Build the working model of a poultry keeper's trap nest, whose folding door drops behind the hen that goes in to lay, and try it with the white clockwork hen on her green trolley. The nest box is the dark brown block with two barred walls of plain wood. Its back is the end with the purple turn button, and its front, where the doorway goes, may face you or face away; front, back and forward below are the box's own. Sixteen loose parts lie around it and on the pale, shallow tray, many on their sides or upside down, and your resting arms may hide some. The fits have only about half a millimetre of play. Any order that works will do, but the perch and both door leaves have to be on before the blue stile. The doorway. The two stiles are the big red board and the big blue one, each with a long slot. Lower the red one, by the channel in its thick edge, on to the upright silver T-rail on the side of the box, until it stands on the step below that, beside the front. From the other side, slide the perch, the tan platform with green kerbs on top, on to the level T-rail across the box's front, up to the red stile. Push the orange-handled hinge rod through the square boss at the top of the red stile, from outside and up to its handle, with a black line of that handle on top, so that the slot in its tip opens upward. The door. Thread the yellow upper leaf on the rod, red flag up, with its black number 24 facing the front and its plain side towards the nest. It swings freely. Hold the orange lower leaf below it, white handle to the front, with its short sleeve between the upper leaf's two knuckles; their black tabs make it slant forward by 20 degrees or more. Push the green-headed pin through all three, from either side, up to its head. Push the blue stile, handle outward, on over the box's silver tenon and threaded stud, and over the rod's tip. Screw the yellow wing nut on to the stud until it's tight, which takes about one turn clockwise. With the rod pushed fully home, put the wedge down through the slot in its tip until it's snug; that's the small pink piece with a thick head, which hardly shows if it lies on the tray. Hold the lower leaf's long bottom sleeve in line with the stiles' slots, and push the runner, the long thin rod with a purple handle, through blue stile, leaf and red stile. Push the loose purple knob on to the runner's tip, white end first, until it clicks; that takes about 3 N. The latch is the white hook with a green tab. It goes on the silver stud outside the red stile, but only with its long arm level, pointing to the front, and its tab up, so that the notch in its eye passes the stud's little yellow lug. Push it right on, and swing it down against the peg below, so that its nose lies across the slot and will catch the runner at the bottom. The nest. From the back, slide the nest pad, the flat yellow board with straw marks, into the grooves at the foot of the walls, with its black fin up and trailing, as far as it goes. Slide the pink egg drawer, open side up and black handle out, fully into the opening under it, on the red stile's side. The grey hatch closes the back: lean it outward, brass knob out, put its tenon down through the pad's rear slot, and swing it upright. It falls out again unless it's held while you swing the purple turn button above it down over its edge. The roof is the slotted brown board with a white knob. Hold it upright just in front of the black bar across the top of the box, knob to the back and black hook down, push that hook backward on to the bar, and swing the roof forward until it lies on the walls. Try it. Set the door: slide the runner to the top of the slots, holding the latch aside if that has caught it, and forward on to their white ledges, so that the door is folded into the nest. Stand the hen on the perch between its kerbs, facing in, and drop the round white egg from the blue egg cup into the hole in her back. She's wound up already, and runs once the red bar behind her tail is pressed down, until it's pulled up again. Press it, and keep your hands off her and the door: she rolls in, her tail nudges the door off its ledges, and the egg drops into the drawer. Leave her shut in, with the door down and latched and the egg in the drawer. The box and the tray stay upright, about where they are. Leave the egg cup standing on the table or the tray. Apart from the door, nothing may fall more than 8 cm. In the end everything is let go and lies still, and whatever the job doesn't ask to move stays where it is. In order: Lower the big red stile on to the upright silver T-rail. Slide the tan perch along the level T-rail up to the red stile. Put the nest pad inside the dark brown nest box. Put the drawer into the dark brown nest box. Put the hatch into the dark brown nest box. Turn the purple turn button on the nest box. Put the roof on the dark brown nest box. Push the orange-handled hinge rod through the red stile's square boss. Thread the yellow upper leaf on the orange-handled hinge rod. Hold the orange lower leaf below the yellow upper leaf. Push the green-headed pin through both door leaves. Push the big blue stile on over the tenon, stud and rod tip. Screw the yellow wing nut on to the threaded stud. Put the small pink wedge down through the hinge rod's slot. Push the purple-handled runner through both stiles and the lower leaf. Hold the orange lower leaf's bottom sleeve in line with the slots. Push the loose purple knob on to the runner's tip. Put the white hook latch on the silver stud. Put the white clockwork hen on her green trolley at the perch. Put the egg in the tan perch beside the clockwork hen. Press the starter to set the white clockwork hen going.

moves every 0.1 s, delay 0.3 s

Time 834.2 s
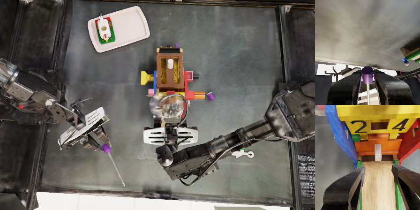C576 R508693290501570571600499499036 L461696265549575456420519443019

R501500504 L507493497
R501500503 L506493497
R501500502 L506493497
R501500503 L506493497
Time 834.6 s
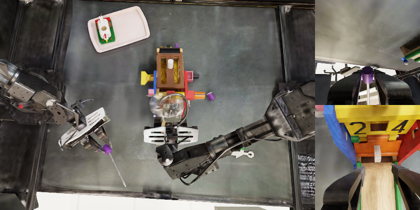C576 R508693291501570572600499499036 L461696265549575456420518442019

R501500502 L506493497
R501500503 L506493497
R501500503 L506493497
R501500503 L506493497
R501500502 L506493497
R500500503 L506493497
R500500503 L506493497
R500499502 L505494497
R500499502 L506493497
L506493497
R501500502 L506493497
L506493497
L506493497
L506493497
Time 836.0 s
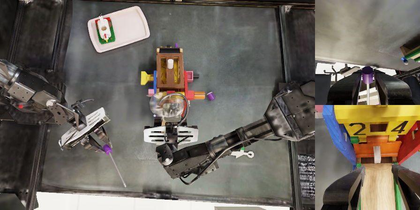C576 R508693291502570572600499499036 L461696265549575456420519443019

L506493497
L506493497
L506493498
L506493498
L519488494497493494490
L533482492496487489490
L538482493497483488490
L537483496498482489490
L531488503500480491490
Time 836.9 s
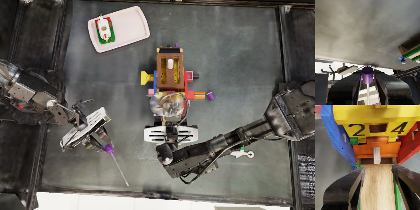C576 R509694291502569572600499499036 L465695264556572459426521436019

L528491507502479493490
L521496512503478496490
L515500515505479498490
L508502516507480500490
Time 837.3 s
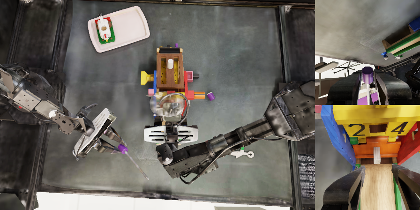C576 R509694291502569572600499499036 L475693266570566474444528422019

L503505517508481502490
L496507518509482504490
L491508518510483505490
L485509518511484506490
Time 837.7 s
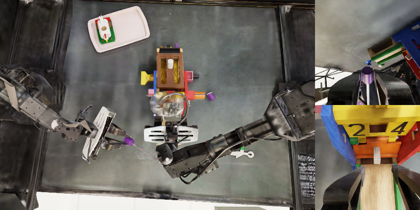C576 R509694291502569572600499499036 L477696273572569498465535413019

L481509517511485508490
L478508518512486509490
L477508518512486509490
L479506522512486508490
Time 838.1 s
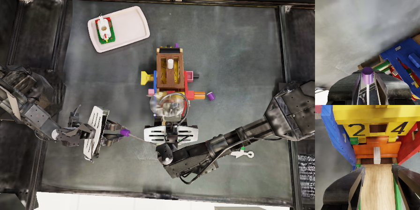C576 R509694291502569572600499499036 L471701281563574522478544413019

L480505526513486508490
L483503530513486507490
L485501528513488505490
L491499520509491503490
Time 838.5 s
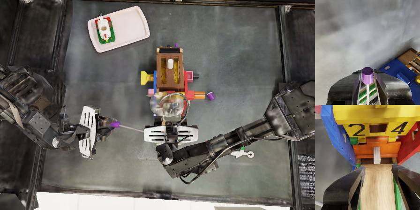C576 R509694291502569572600499499036 L461705289548576544488555417019

L492498518508493503490
L494497516507493503490
L494497516507493503490
L496497512506495502490
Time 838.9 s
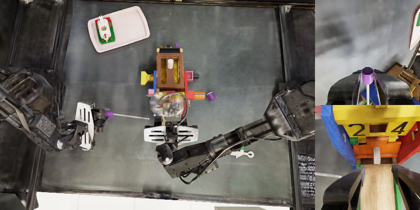C576 R509694291502569572600499499036 L456706297536573558493564424019

L501497509504495501490
L505496507504496501490
L505496505503497501490
L508496502
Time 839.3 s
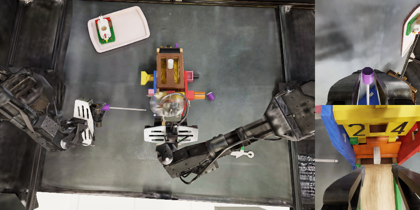C576 R509694291502569572600499499036 L453706302529569566496570429019

L510496499
L512496499
L512496499
L509496499
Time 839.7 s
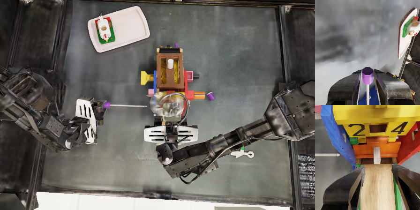C576 R509694291502569572600499499036 L454706304526568568497571430019

L506496499
L505496498
L505497498
L505496499
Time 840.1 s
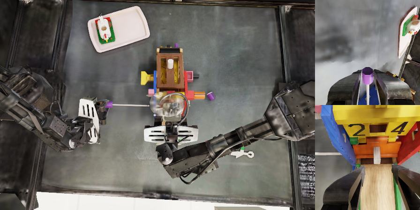C576 R509694291502569572600499499036 L456706304526568569497572430019

L505496499
L505496498
L505496499
L505496498
L504496499
L504497499
L505496498
L505496498
L504496499
L504497498
L504496499
L504496499
L504496499
L504496499
L505496498
L504497499
L502497499
L502498500
L502498500
L502498499
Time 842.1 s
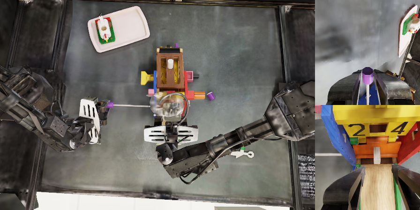C576 R509694291502569572600499499036 L456706304526568569496572430019

R500502503499500500500 L501497500498498499490
R500506506498500499500 L500496500496497499490
R500508509497500499500 L502496500496497498490
R500508511497500499500 L503497500497499499490
R501506507 L503498499
R501505506 L504497498
R502505505 L505497498
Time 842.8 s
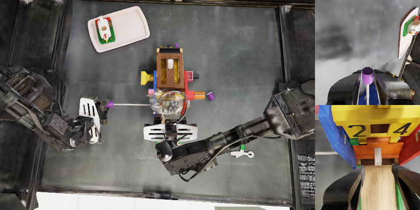C576 R508695293502571570600499499036 L456705304525569567499570428019

R501506505 L506498499
R502506507 L506498499
R501505506 L505498499
R501504506 L503498499
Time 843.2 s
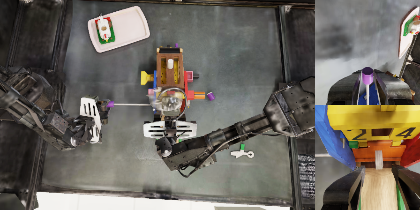C576 R508697295502572569600498499036 L457705304525570567499569428019

R501504505 L503499499
R501504505 L502499499
R501503504 L502499499
R501502504 L502499499
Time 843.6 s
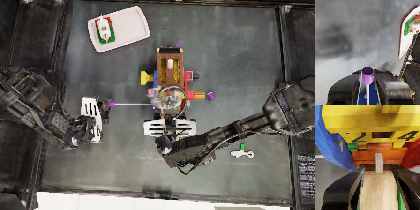C576 R508698296502572569600498499036 L458705304525570567499569428019

R501501503 L502499499
R501501503 L502499499
R501501503 L502499499
R501501502
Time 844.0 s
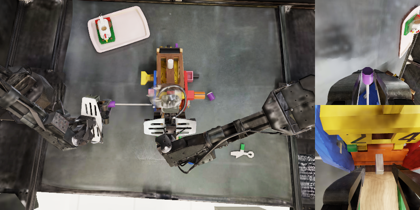C576 R508699296502572569600498499036 L458705304525570567499569428019

R501501503
hold
hold
hold
hold
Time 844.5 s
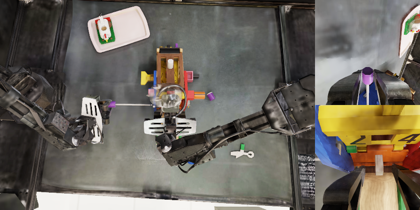C576 R508699297502572569600498499036 L458705304526570566499569428019

hold
R500500500500500500495
R500500500500500500495
R500500500500500500492
R500499500500500500492
R500500500500500500492
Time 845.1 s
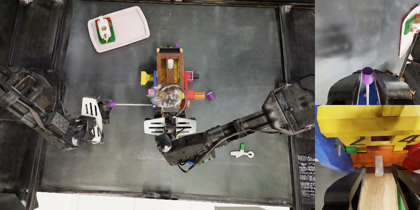C576 R508699297502572569600498499033 L458705304526570566499569428019

R500499500500500500492
R500500499500500500492
R500499500500500500492
R501501500500500500492
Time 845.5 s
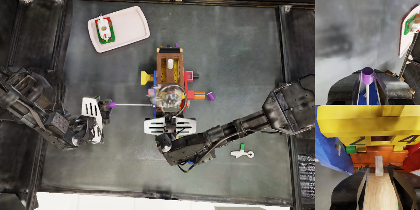C576 R508699297502572569600498499021 L458705304526570566499569428019

R500500500500500500493
R500500500500500500495
R500500500500500500495
R500500499500500500495
